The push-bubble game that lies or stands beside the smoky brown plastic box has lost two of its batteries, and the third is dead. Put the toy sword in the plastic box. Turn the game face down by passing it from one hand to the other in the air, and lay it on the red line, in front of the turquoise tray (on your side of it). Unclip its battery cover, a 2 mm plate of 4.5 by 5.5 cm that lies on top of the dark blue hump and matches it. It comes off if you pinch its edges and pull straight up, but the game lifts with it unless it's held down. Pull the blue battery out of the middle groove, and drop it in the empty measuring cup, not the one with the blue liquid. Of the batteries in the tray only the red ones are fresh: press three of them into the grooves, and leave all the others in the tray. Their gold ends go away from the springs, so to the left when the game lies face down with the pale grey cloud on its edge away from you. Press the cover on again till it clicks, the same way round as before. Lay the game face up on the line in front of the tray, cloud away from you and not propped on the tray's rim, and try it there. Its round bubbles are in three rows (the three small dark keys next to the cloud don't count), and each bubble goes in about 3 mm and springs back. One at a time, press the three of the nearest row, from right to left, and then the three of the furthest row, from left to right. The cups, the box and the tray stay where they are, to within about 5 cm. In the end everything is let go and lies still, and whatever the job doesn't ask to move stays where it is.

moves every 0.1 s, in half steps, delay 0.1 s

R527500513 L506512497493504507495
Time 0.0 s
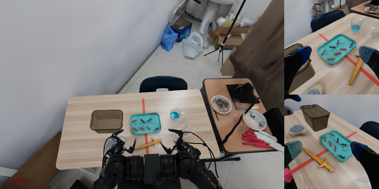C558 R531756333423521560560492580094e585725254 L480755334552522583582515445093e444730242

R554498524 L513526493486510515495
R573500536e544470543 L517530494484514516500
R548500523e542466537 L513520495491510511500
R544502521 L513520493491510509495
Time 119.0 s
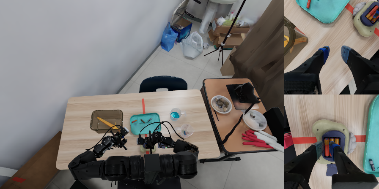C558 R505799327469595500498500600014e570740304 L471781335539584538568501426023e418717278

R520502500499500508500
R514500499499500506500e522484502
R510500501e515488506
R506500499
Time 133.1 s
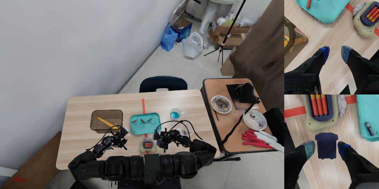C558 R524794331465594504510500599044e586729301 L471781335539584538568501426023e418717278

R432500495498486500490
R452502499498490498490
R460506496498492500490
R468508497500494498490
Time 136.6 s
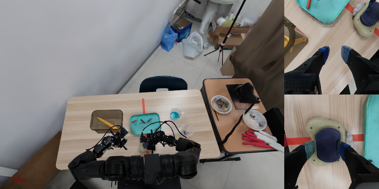C558 R506801330464593500500500600044e572738306 L471781335539584538568501426023e418717278

R508506499
R508506499
R508506499
R508506499
R508506499
R508506499
R508504499
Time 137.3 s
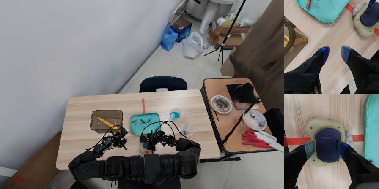C558 R506801330463593500500500600044e572738306 L471781335539584538568501426023e418717278

R506504499
R506504499
R506504499
R506504499
R506504499
R506504499
R506504499
R504496502
R501490506500502496490
R499486506
R497484506
R491484505
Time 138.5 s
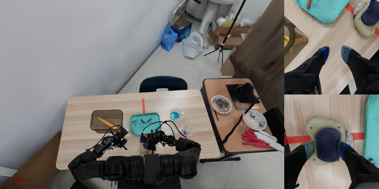C558 R507801329467594499500501600044e572738307 L471781335539584538568501426023e418717278

R489486505
R491488507
R491488507
R489486507
R489486507
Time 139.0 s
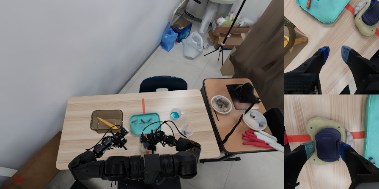C558 R507801329467595499500501600044e572738307 L471781335539584538568501426023e418717278

R492490503
R490492503
R492492503
R492494503
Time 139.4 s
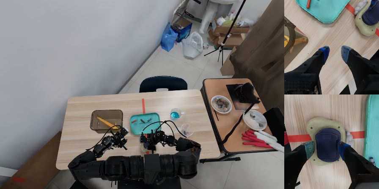C558 R507800329467594499500501600044e572738307 L471781335539584538568501426023e418717278

R494496503
hold
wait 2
R498508496
R497518494500498502490
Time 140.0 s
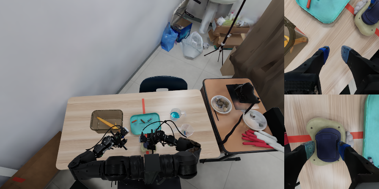C558 R507800330466594500500500600044e572738307 L471781335539584538568501426023e418717278

R497516492
R499510490498498500525
R499506490498498500525
R499506490498498498518
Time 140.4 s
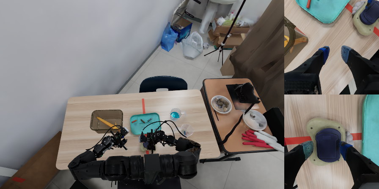C558 R506801330465594501501499600065e571738307 L471781335539584538568501426023e418717278

R501506492
R501504492
R503504494
R502504496
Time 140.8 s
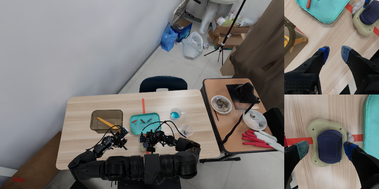C558 R506801330465594500500500600067e571738307 L471781335539584538568501426023e418717278

R506504501500500484500
R512506505501500470500
R514506503500498464500
R518508504500498462500e457514508
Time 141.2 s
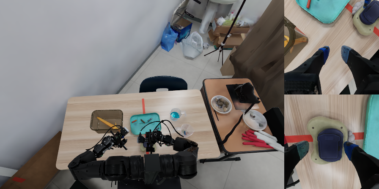C558 R507802330480598500498499600067e566739309 L471781335539584538568501426023e418717278

R518508504500500462500e453516505
R506504505501500468500
R500504502502500482500
R500508500
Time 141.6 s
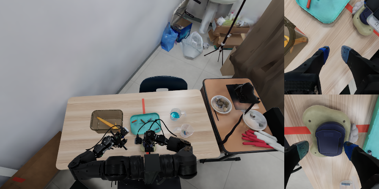C558 R509803330502600500497500600067e559741310 L471781335539584538568501426023e418717278

R502506500500500498460
R500502502500500500460
R498502498498500502460
R498502496498500502460
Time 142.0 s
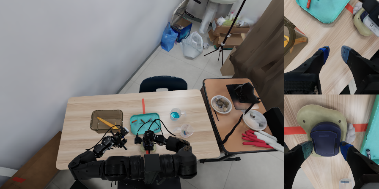C558 R510804331503600502498498600052e558741310 L471781335539584538568501426023e418717278

R498502496498500502460
R498500496498500500460
hold
hold
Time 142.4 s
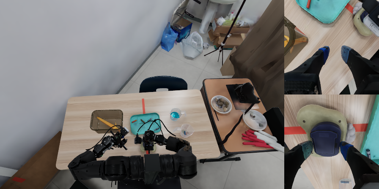C558 R510804331503600502498498600052e558741310 L471781335539584538568501426023e418717278

hold
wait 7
R500472502 L504498502507506495507
R502442504500500502490 L510494503513514491506
R502422516506500503490 L508494499513516491500
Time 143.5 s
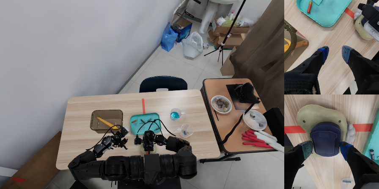C558 R509800326503600496496504600052e559741311 L473780336544580541564503424029e418717278

R505426531515498510490 L510494499515518488507
R501436528518492520490 L516492502520522484507
R504450521520488524490e555470510 L516490502522522484511
R504458523521488526490e558466506 L518490500520522484508
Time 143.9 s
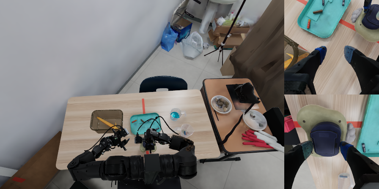C558 R509789329492600502492497600052e565738311 L476777337559567545553509416038e418716278

R506462521522486524490 L518490500520522484511
R504464521521486526490 L518492502520522482507
R502466520523484529490 L520490502522522482510
R506468521523486529490 L518488504522522482507
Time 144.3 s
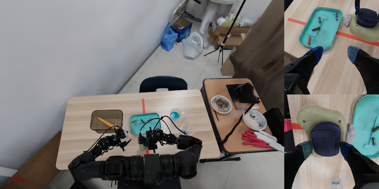C558 R509783330472595511483484597052e576733309 L479775337573552543540518410051e419718278

R506468519521486528490 L518486504522524482511
R506468519521486528490 L517488506522522482507
R504468521523484529490 L519488506522522482510
R506470521523484529490 L519488506522522482507
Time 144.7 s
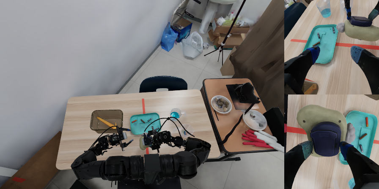C558 R509779331451586516477469592052e584729304 L483771337586535536527529408063e421723280

R506472521523486529490 L517488508522522484511
R508474521523486529490 L517488508522522484508
R508474521523486529490 L517486508524522482511
R510476523523486527490 L517488506524522482507
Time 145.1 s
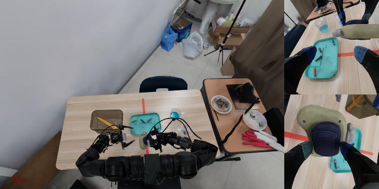C558 R508775332431570518475454585052e590725299 L487768338595518525516541410076e425728285

R510476519521486528490 L517488506522522482510
R508478515521484528490 L519488508522522482507
R509480513521484526490 L519488508522522484510
R509478513521484526490 L519488506522522484507
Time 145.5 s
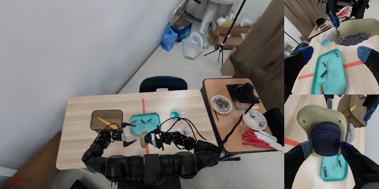C558 R508770334416551517478439576052e592722297 L490766339599503511507554416088e430732291

R507478513521484526490 L510494505513512491500
R509478513521484526490 L504502504
R505478511521482528490
R499474508523482531490
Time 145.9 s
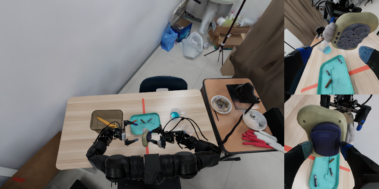C558 R509767335406531512484427566052e592723297 L492765339600498505506559419092e433734295

R499476510521484526490
R503480512518486520490 Le495492508
R503480512516488518490 Le495492510
R503484512515494512490
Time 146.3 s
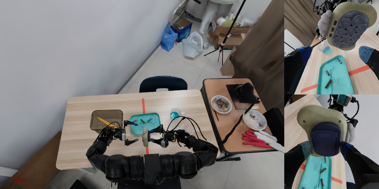C558 R508764335401514505491419559052e589726299 L492765339600498505505559419092e433734296

R501484510515492514490
R501478508518486520490
R501478510518488518490
R503486512513494509490e488514503
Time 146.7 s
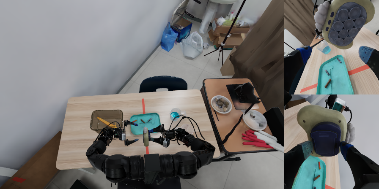C558 R508761336400503499497415553052e587728301 L492765339600498505505559419092e432733296

R501492508508498503490e494508497
R499492506
R502494504
R502494504
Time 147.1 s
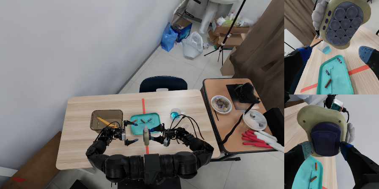C558 R508761336400501499498414552052e585730301 L492765339600498505505559419092e432733296

R502494504
R502494502
R500494502
R500496502
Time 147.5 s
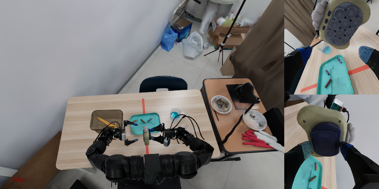C558 R508761337400501498498414551052e585730301 L492765339600498505505559419092e432733296

hold
hold
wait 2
L522502500
L540504500496500498500
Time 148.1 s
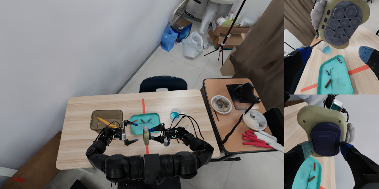C558 R508760337400501498498413550052e585730301 L492766340600500506505559419092e433733296

L541500496496502496500
L537498496
L531500495
L529500495
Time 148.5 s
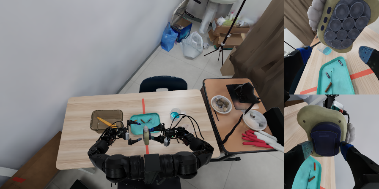C558 R508760337400501498498413550052e585730301 L499766341600499507506559419092e434735297

L525500495
L521498496
L519498496
L521498494
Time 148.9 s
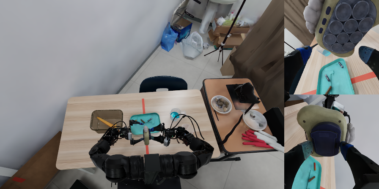C558 R508760337400501498498413550052e585730301 L502766341600498506506559419092e436736298

L521498494
L521498496
L513498495498502498460
L509498495498502498460
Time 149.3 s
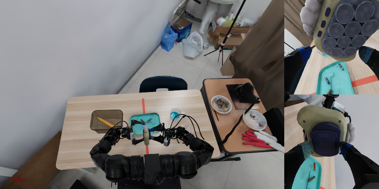C558 R508760337400501498498413549052e585730301 L505766340600499506506558419080e437736298

L504498496498500498460
L504498496498500498460
L504496496498500498460
L504496498
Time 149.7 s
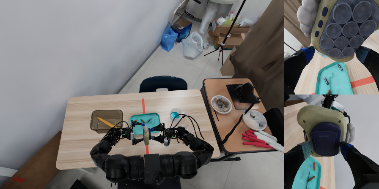C558 R508760337400501498498413550052e585730301 L505766340600499506506558419080e437736298

L504498498
L504498496
L504498498
L502498498
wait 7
L502498498500502498514
L502498498500502498513
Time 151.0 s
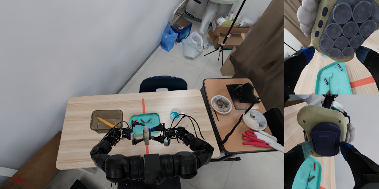C558 R509760337400501498498413550052e585730301 L505766340600498506506557418081e437736298

L502498500502500500511
L491508507503496506500
L489508505
L494506503
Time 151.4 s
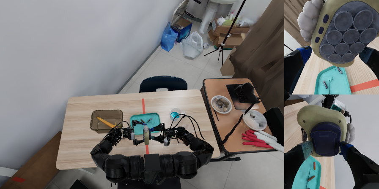C558 R508761337400502498498413549052e585730301 L506765340600496505506557418091e437737298

L496502502
hold
L498498500
hold
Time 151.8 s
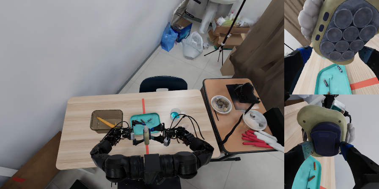C558 R508761337400502498498413550052e585730301 L506766340600498506506557418091e437736298

hold
hold
hold
L504500500
L508502503
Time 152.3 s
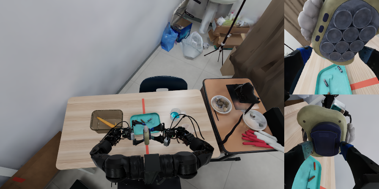C558 R508760337400501498498413550052e585730301 L506766340600498505506557418091e437736298

L506500503500500500460
L504500502500500500460
L502500502500500500460
L502500502500500500460
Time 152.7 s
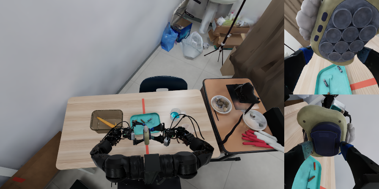C558 R508760337400501498498413550052e585730301 L506766340600498505505557418083e437737298

L502500502500500500460
hold
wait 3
R500500498500500500517
R500500498500500500517
